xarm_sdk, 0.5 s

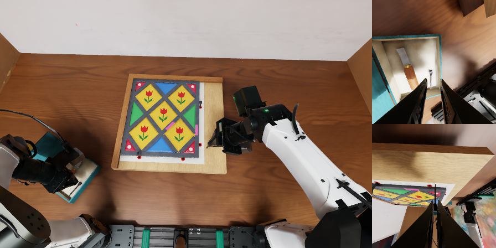R 273 -91 142, 3 53 -85, -100 0 -4, 7. L 165 364 63, -2 -26 -97, -57 -79 22, 22. Camera 48 -1 751, 43 -1 -90, 1 -100 2
right.set_servo_cartesian([272.9, -90.9, 141.8, -177.4, 31.9, -88.6])
right.set_gripper_position(61)
left.set_servo_cartesian([165.4, 363.6, 63.1, 167.1, -7.7, -33.8])
left.set_gripper_position(210)

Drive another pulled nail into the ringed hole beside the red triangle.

right.set_servo_cartesian([275.8, -91.6, 141.6, -176.7, 31.3, -88.2])
right.set_gripper_position(0)
left.set_servo_cartesian([165.6, 363.7, 63.3, 167.1, -7.7, -33.9])
left.set_gripper_position(212)
